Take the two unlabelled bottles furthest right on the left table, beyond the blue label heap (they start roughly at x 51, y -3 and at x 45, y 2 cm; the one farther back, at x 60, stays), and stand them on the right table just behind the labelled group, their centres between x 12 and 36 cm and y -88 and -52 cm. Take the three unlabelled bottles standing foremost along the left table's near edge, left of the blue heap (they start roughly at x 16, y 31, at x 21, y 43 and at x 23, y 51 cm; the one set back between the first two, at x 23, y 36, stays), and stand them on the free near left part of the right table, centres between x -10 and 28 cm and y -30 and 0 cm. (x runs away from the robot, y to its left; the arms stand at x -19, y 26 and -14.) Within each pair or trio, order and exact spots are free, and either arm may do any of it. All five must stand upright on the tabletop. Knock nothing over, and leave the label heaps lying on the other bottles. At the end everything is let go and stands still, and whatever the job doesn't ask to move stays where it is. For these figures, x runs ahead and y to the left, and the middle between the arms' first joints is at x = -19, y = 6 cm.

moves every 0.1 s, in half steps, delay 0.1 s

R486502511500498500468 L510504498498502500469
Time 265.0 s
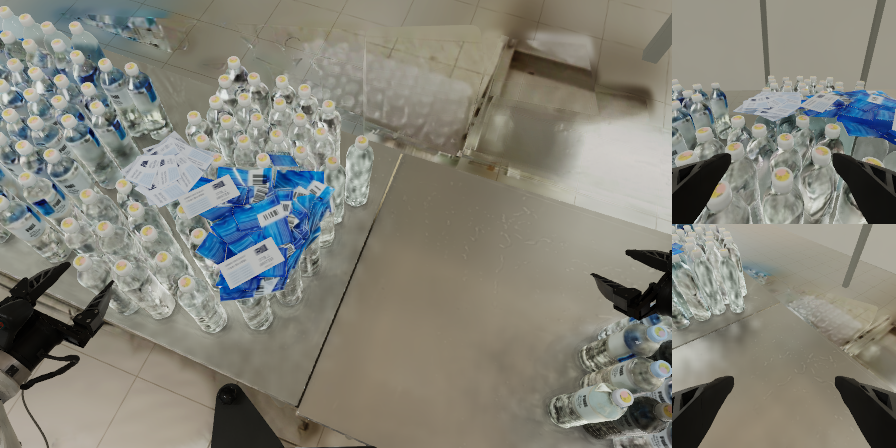C563 R618690330459560569585498552083e616692227 L397689324537528589592501461083e394721209

R471504521500498500468 L520508497496504502469
R446506538500496502481 L536514494492508502481
R428508551502494502500 L546518492490510504500e489474480
R411512562502492500500 L560522489488514507500e485466477
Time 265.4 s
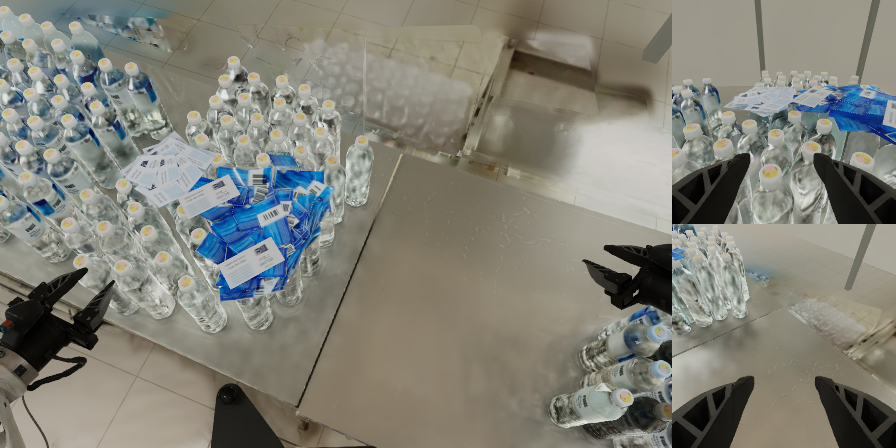C563 R609690338457558569584499554051e616690230 L403692323540532586590500457051e393719208

R399512571502490500500 L568526489486516509500
R395514573500490502500 L571526487484516509500
R397516571500490502500 L573528487484516509500
R397518571500490500500 L564524489488514507500e484466493
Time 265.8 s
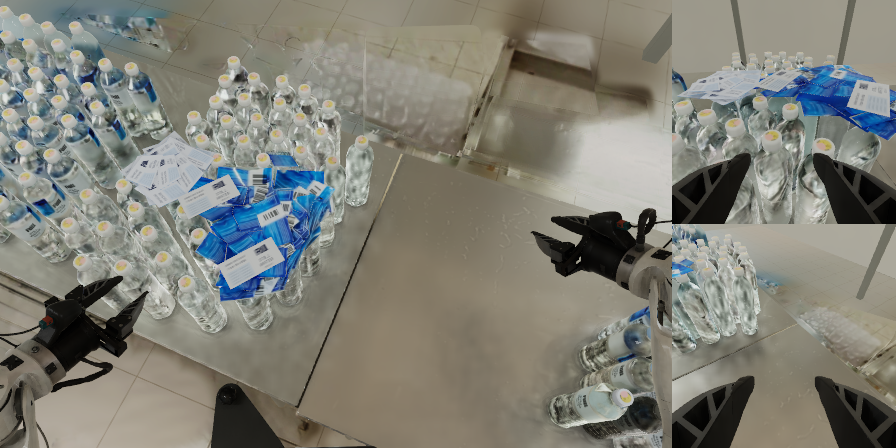C563 R591692351452556568582499558051e617685236 L415696321546542578586501449051e391714206

R397518571500490500500 L554520490490512506500e484464491
R399520571500490500500 L538516492492508506500
R403522572500492500500 L530510495494506504500
R403524574500494500500 L516506497
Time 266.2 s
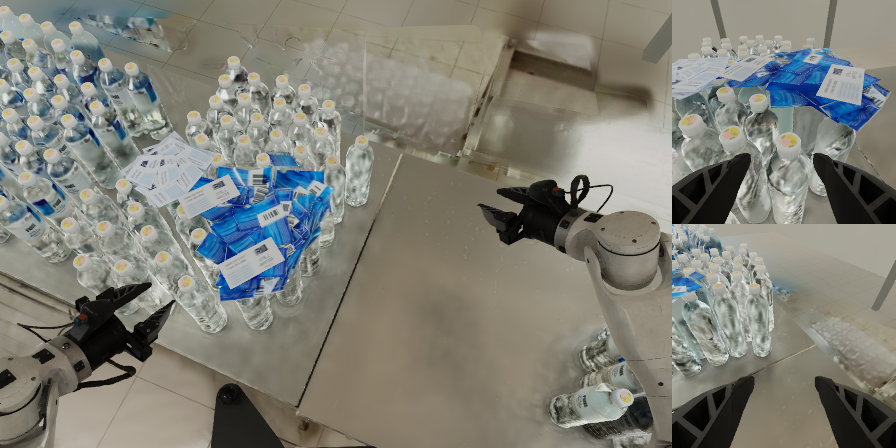C563 R567694369446553565577499564051e615670251 L425700319550550571582501443051e388709206

R403524572500492500500 L506502500e493478488
R403522572500492500500 Le495474486
R405518574500494502500
R403518574500492502500
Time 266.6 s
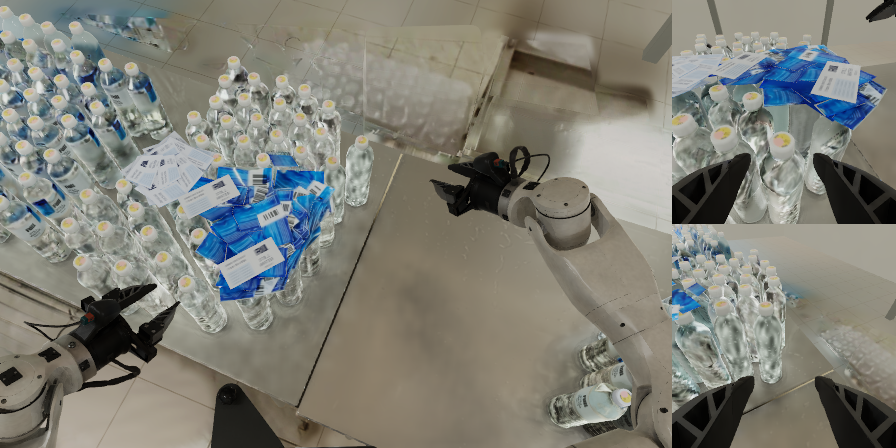C563 R548697382443552563574499567051e608660267 L426701319550550571581501442051e387706205

R403518576500492502500
R413514570502494502500
R423514562502494502500 Le498484490
R446510544 Le498482490
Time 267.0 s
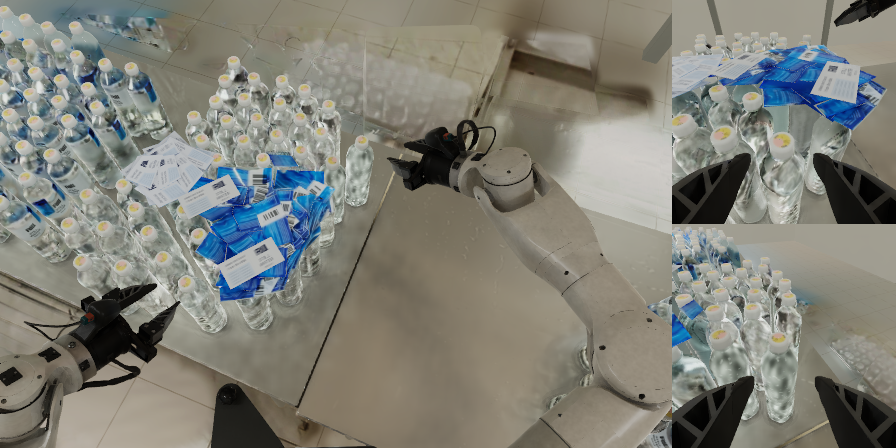C563 R529699396438550560570500572051e596657284 L426700319550550571581501442051e387706205

R461508532
R483502519
R494500506
hold
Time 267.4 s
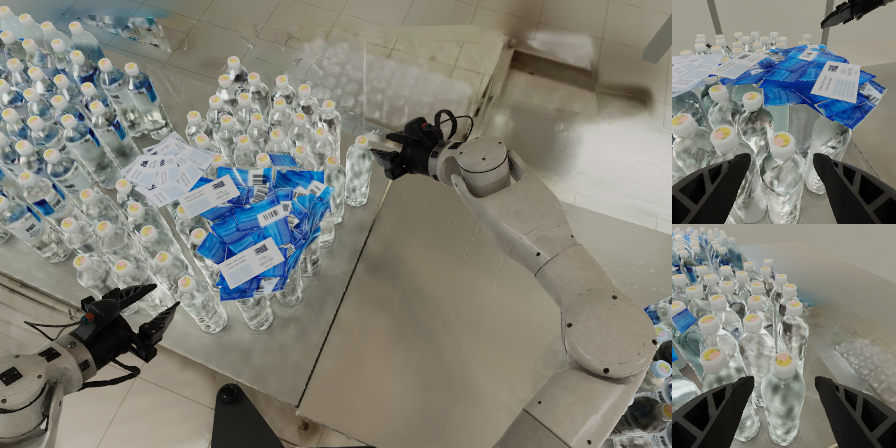C563 R522701401438550560569500572051e589657290 L426700319550550571581501442051e387704204

hold
hold
hold
hold
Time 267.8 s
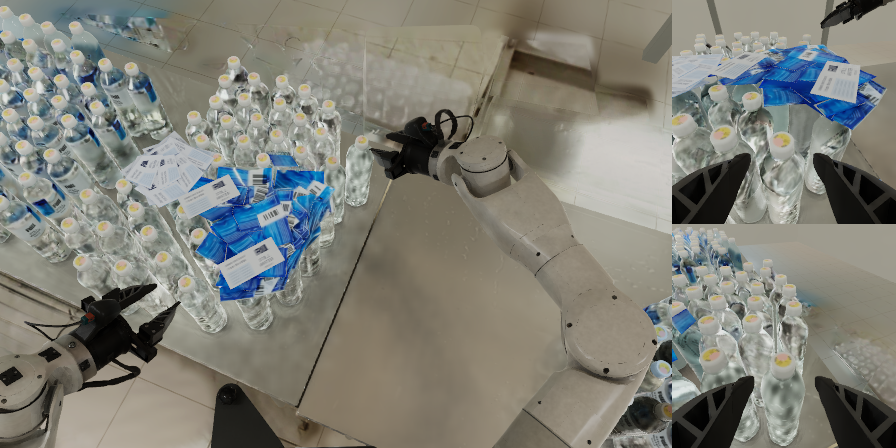C563 R522700401438550560569500572051e588658291 L426700319550550571581501442051e387704204

R494510508 L504510506
R487522515 L507522512
R475538523 L517536521
R469546529 L521542529
R463546532 L527538533
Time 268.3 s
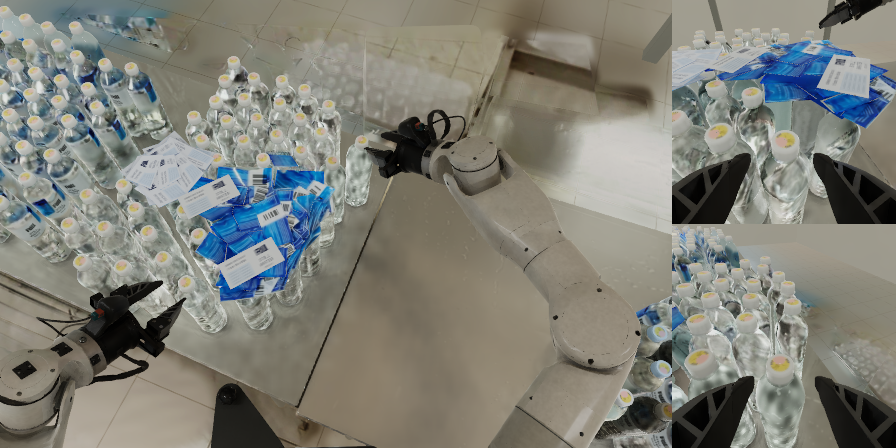C563 R518706406438550560569500572051e584660295 L428707323550550571582501442051e385702206

R461540534 L530534537e477468525
R465528530 L523526531e479466523
R473524525 L517524521
R487512513500498500460e473500513 L509512512498500498460
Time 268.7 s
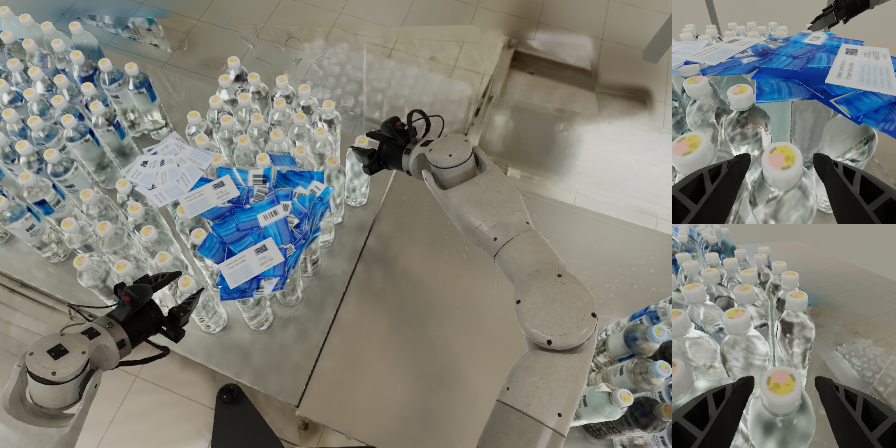C563 R512712412438550560569500572051e577664300 L433711329550550571581501442051e382699209

R496506502500498500460e486492505 L504504502498500498460
R504502502500500498463 L500500500500500500463
R502500502500500500471 L500500500500500500472
R500500500500500500471 L500500500500500500472
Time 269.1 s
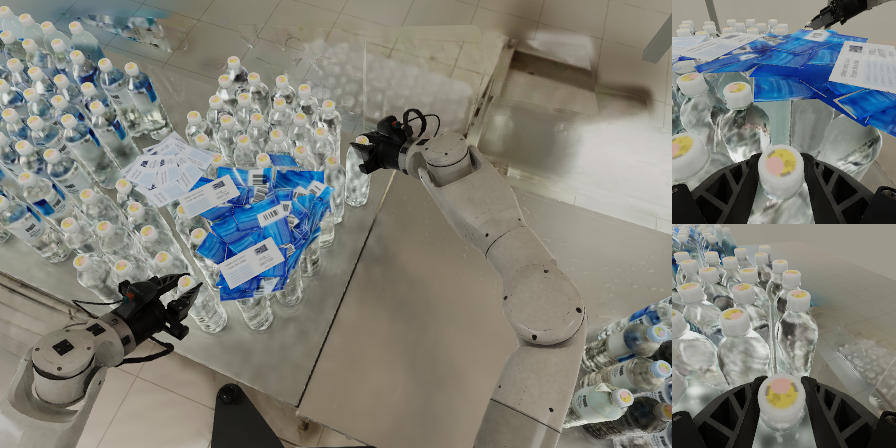C563 R511713413437550559569500573029e574664301 L434712330550550571581500442029e381698211

R500500500500500500471 L500500500500500500472
R500492500 L500492500
R500482500 L500482500
R500470500 L500470500
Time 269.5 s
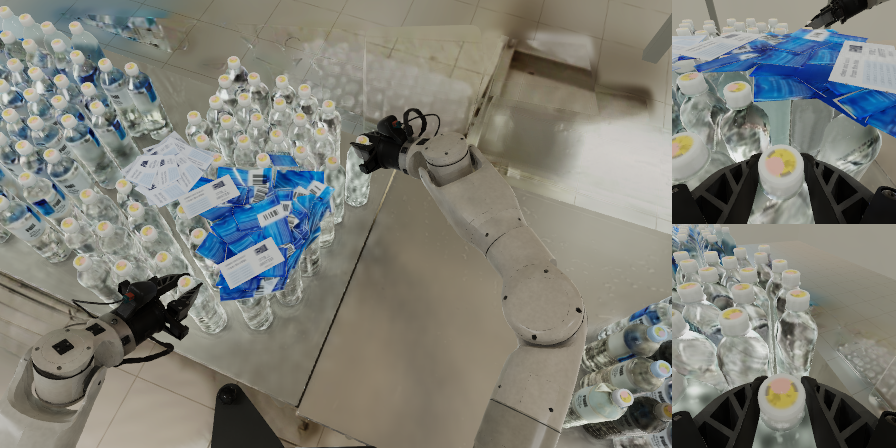C563 R512713412438551559569501572029e574663301 L434712330550551570581499442029e381697211

R496458502 L500460504
R496464502 L500474504e494484504
R496476502 L498486502e498486498
R496484502 L498496500
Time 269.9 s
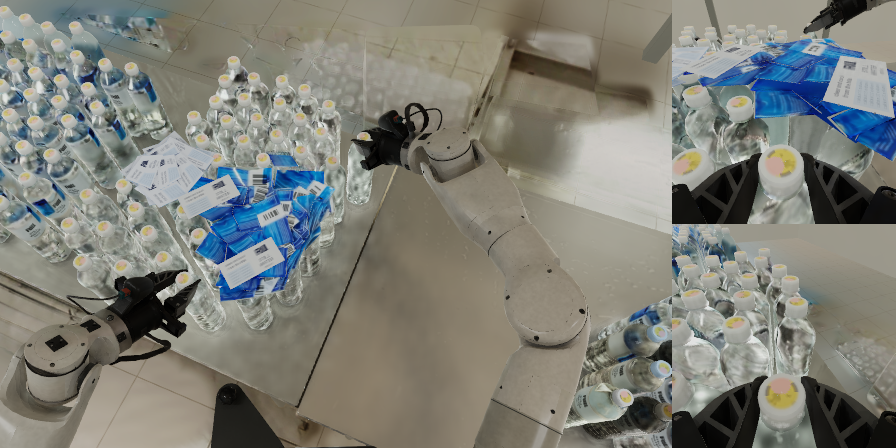C563 R512710412438551559569500572029e574662301 L434708330550551570581500442029e380696212

R496486502 L500494502
R496484502 L500494502
R496484502 L500494502
R496488502 L500494502
R498492502 L500496502
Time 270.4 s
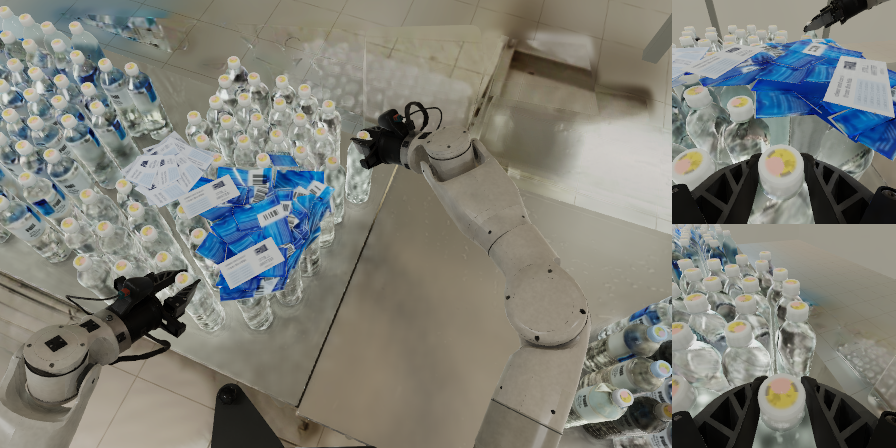C563 R511709412437551559569500573029e574662301 L434707330550550570581500442029e380696212

R500496502
hold
hold
hold
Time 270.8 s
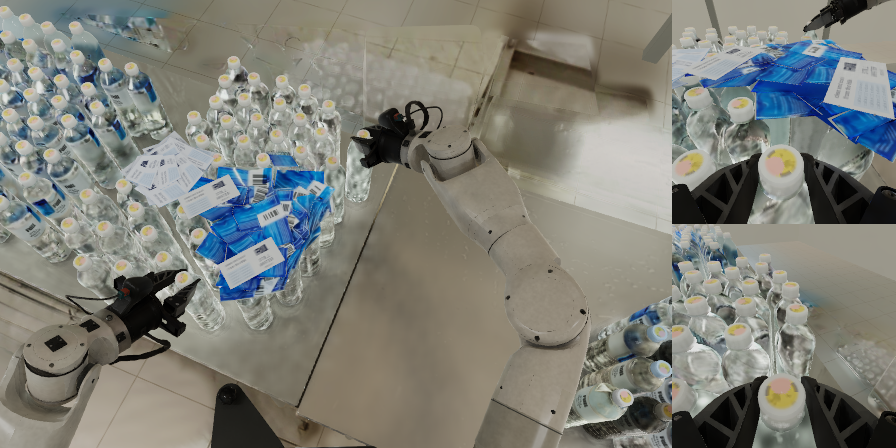C563 R511708413437550559569500573029e575662300 L434707330550550570581500442029e381696212

hold
R514500493500504500490 L503500488500506500490
R529500485500506500490 L507500476500512500490
R555500474500510500490 L510502458500520500490
R571504467500514498490 L516502447500526500490
R590504458500518498490 L523504439498532500490
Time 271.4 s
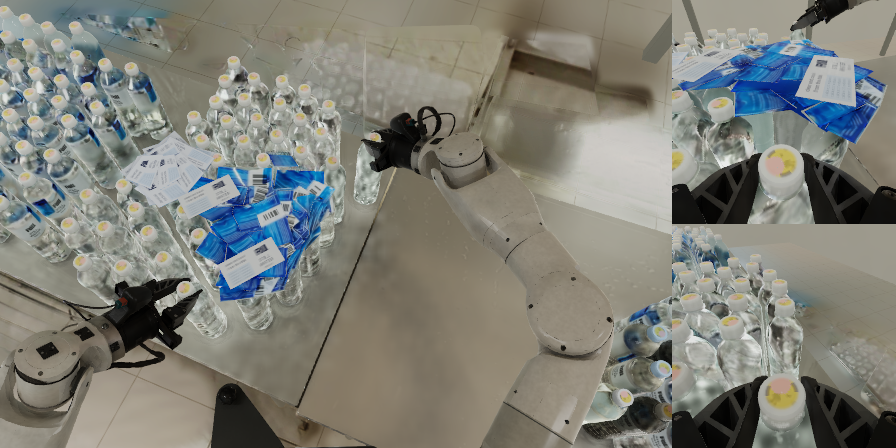C563 R520707410441550564573500568029e582660295 L436707324559550564574500432029e382696209

R598504452498518500490 L533504432498536500490
R604506453498518500490 L543504438500534500490
R604506455500520498490 L554504446500532500490e502512504
R604504457500522498490 L576504453498534500490e491508524
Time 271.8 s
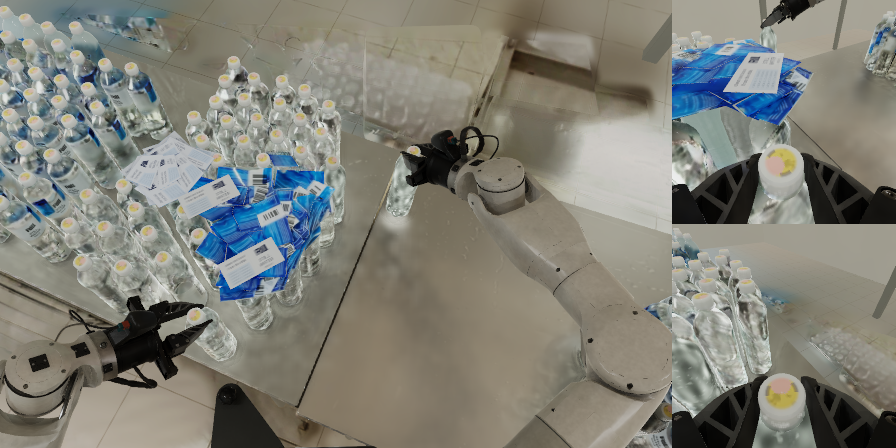C563 R541707401451550572582500557029e597659283 L444707311573550547554501416029e383696207

R604504459498520500490 L592502460498534500490
R606504461498520500490 L607502465498536500490
R608504463500522500490 L611504473498534500490
R606504463500520500490 L613504483498530500490
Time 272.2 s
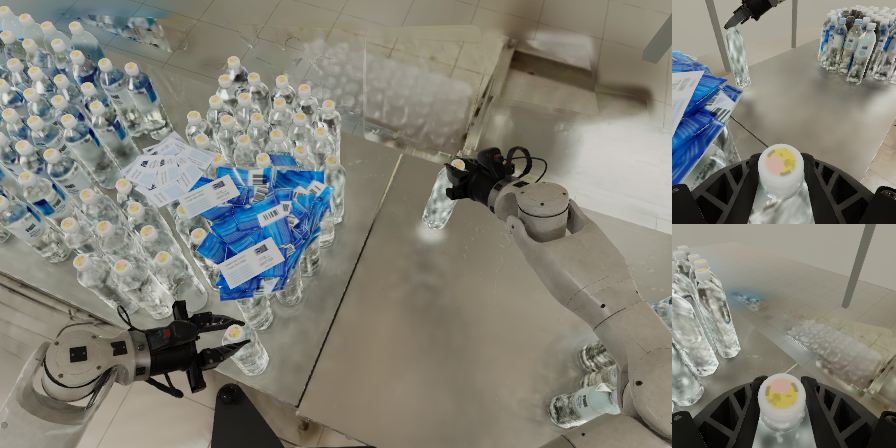C563 R567707393465550579591500540029e608663268 L466707303583550526529501404028e378690219

R604504461500520500490 L614504491498528500490
R606502463500522500490 L611504509498518500490
R606502463498522500490 L603506523498508500490
R604502463500520498490 L596508544498496502490
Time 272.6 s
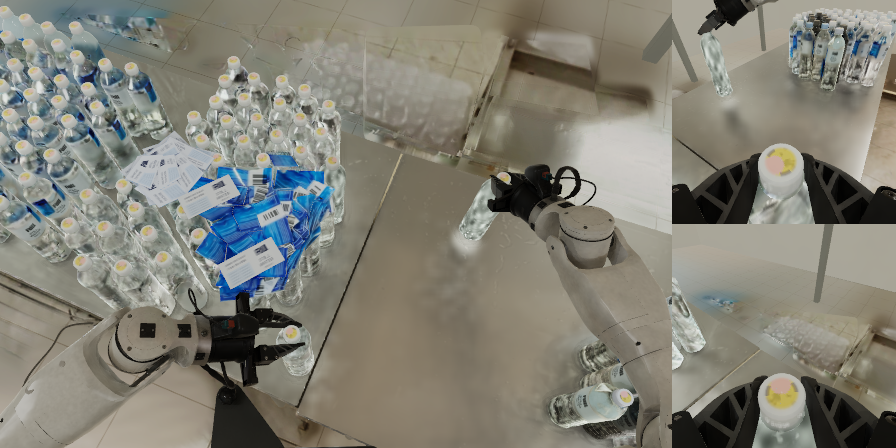C563 R589708386478550584597501526029e615669255 L490706305586549515516501401028e377674243

R606502463500520498490 L591508556498488502490
R604504463500522500490 L583504568500480502490
R607500465500522500490 L577504575498474500490
R609498467500522500490 L576504579500472500490
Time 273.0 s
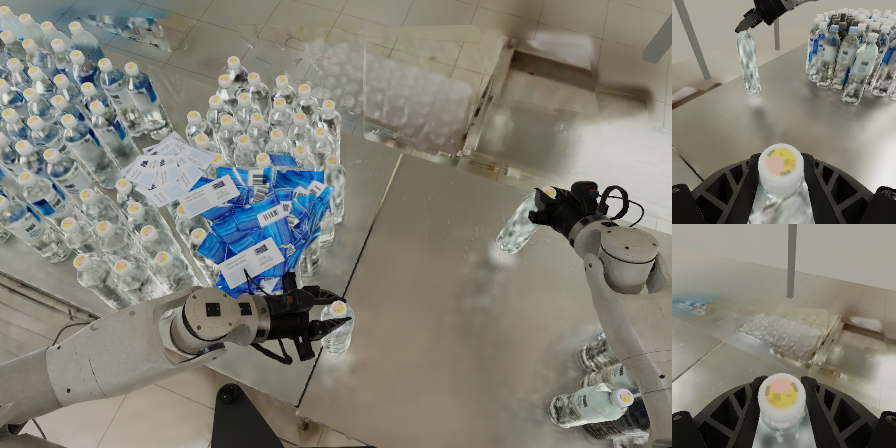C563 R612708378491550586599500510029e617676245 L509707319583550526530500405028e387660267

R611496467500522500490 L576502581500472500490
R611498465500522500490 L567502573500476500490
R611498465502522500490 L557504566500478500490
R609498465500522500490 L540510550500482500490
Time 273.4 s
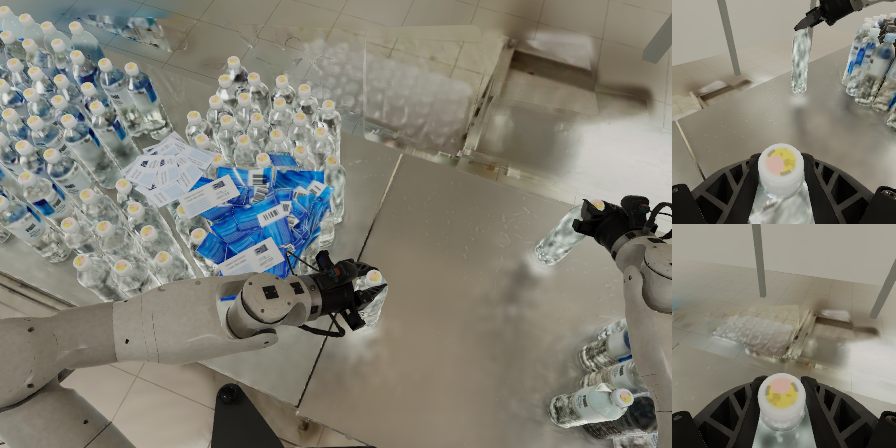C563 R635708371505550586600500494029e618681240 L523708334576550541548500412028e400655283

R609498465500522500490 L530512537500488500490
R609498465500522498490 L513520519500494500490e525494517
R611500465500522498490 L502520508e512498507
R597502470500520500490 L496518502
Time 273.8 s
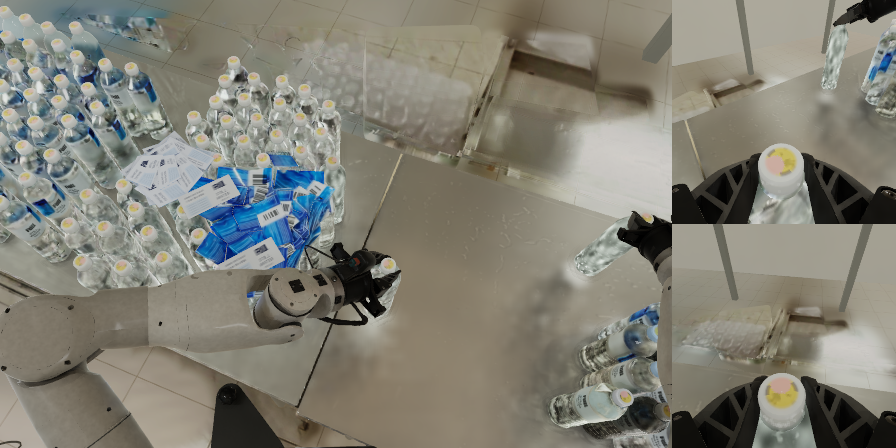C563 R655708365517550585598500480029e618683237 L527710338574550545552500415028e407654289

R585504472500518500490 L498512502
R561512481498512498490 L498508500
R544514488498508498490 L498506500
R516520495
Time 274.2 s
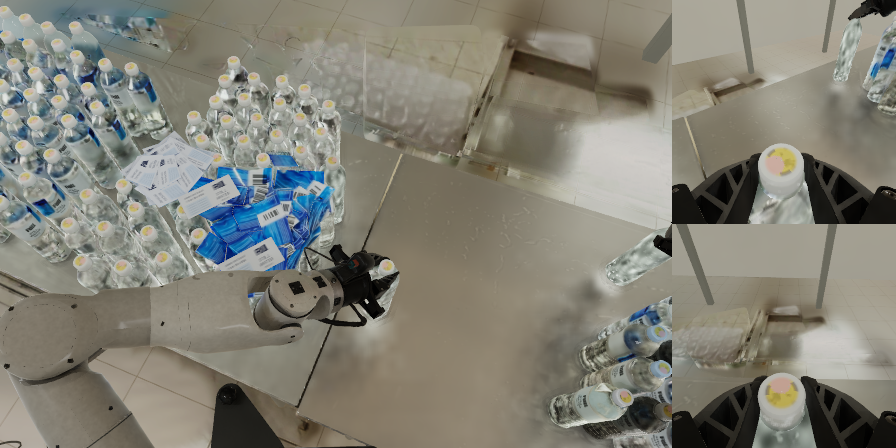C563 R672709359527550583595501469029e618683238 L527712338574550545552500415028e408655289

R502526500
R494522502
R496518500
R496510502
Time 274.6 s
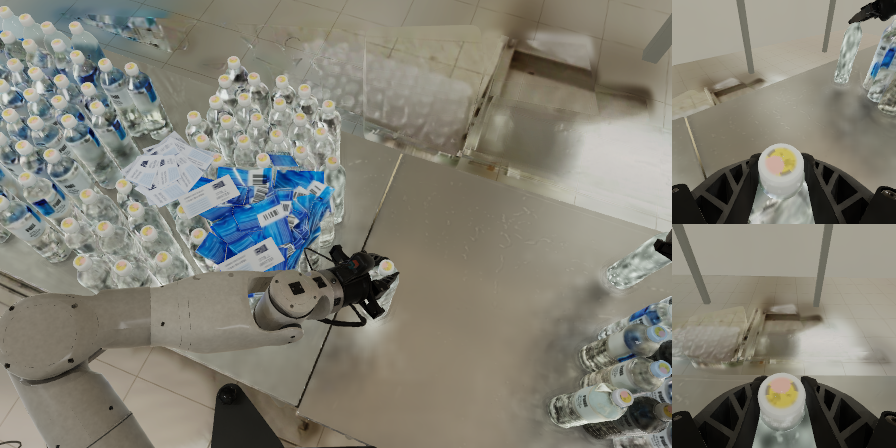C563 R673712359528550582595501468029e618683238 L527712338574550545552500415028e408655289

R496508500
R496506500
R496506500
R496504502
R496504502
R496502502
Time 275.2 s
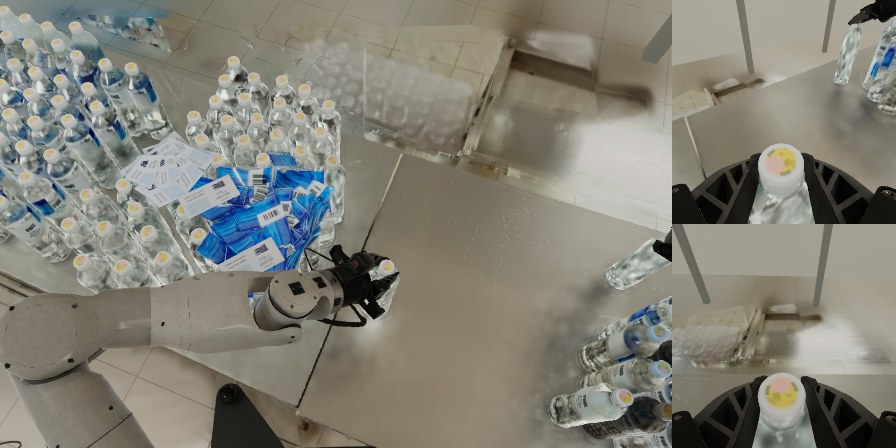C563 R673713359528550582595501467029e618683238 L527712338574550545552500415028e408655289

R496502502
hold
R498502500500498500523 L500500502500500500523
R498502500500500500523 L500500500500500500523
R500504498500500500519 L500502500500500500519
R500506498
